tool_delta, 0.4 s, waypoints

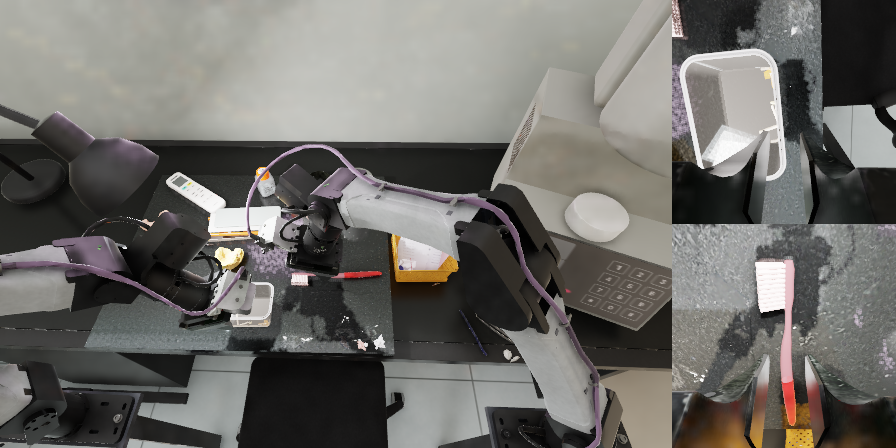R -40 629 333, -31 95 0, 4 1 100, 30. L -204 597 219, 60 80 -4, -9 2 -100, 25. Camera 663, -2 81 58, 100 2 0

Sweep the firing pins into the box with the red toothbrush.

R481485424499502500522 L521496446497505487527
